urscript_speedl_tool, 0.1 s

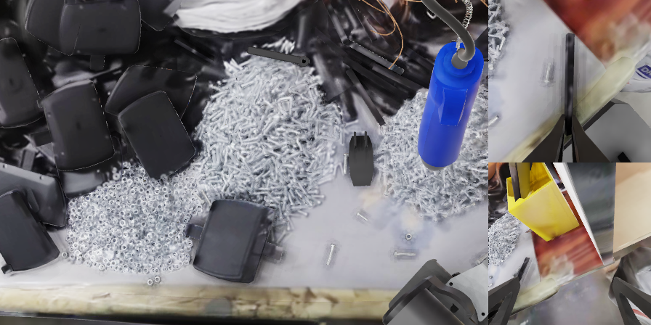R 252 1074 128, 2 63 77, 85 39 -35, 99. L 112 1122 158, 30 91 28, 70 -1 -72, 7. Camera 1139, -10 96 27, 99 10 0

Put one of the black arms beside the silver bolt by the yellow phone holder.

speedl(in_tool([0.000, 0.000, 0.000, 0.00, 0.00, 0.00]), a=5) # right
rq_move(2) # right
speedl(in_tool([-0.014, -0.006, 0.013, 0.03, -0.10, 0.00]), a=5) # left
rq_move(211) # left
